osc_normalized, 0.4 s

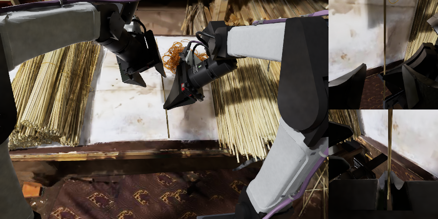R 305 -79 103, 8 71 -69, -2 -70 -72, 4. L 368 -40 144, 34 -49 -80, 0 -85 52, 60. Camera -75 -4 571, 61 -11 -79, -10 -99 6

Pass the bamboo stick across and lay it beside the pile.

[0.004, 0.000, 0.000, 0.000, -0.004, 0.002, 1.00, 0.087, -0.099, -0.256, 0.028, 0.029, 0.014, -0.29]
